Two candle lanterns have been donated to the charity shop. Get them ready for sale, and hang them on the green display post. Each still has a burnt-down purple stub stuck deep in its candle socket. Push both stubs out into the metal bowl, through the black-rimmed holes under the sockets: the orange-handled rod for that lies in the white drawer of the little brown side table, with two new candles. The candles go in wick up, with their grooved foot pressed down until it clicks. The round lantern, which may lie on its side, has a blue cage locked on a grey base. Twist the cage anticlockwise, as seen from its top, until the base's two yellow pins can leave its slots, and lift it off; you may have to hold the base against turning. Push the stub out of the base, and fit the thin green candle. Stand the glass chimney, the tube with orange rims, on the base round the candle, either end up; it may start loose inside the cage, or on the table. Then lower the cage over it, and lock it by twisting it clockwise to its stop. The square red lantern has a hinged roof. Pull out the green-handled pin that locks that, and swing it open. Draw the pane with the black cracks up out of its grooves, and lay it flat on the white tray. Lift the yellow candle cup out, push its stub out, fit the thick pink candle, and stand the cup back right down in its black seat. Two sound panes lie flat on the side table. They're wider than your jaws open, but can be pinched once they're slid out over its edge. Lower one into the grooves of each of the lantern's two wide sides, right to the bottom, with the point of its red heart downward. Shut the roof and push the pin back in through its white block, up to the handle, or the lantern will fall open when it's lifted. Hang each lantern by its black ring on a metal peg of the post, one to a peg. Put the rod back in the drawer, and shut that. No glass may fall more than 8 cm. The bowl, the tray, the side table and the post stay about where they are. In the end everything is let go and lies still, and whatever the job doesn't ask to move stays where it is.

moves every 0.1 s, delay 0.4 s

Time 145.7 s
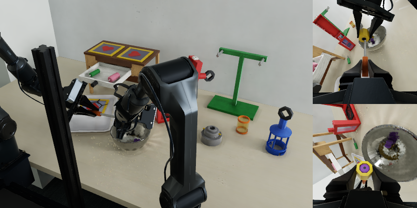C534 R470659462483567573480570431038 L446659469583556505471551419015

L501498500
L501497500
L501498501
L501498501
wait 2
L502499500
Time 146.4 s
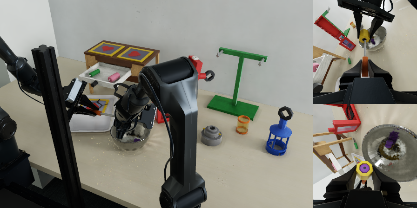C534 R470658462483567573480570431038 L446658469583556506471552419015

L504499500
L505499499
L506499500
L505500500
L505500501
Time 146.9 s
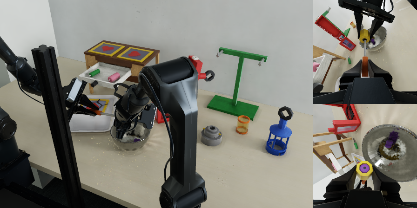C534 R470658462483567573480570431038 L446658469583555506471551419015

L504500501
L503500501
L502501501
L501501501
L501501502
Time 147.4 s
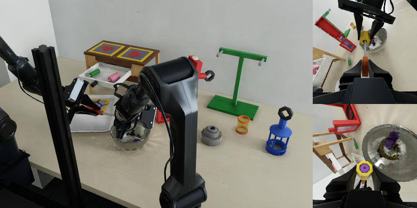C534 R470658462483566573480570431038 L448657468583555505471551419015

hold
hold
hold
hold
hold
